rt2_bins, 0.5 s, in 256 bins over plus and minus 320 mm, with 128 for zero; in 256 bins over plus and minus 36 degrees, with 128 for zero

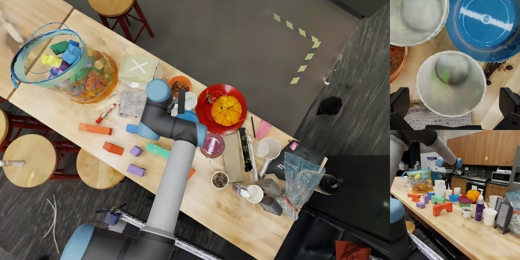R 642 215 122, 0 0 -100, -94 -34 0, 85. Camera 497 30 1078, 11 4 -99, 38 -92 0

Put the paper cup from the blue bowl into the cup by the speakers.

0 129 128 110 128 128 128 0
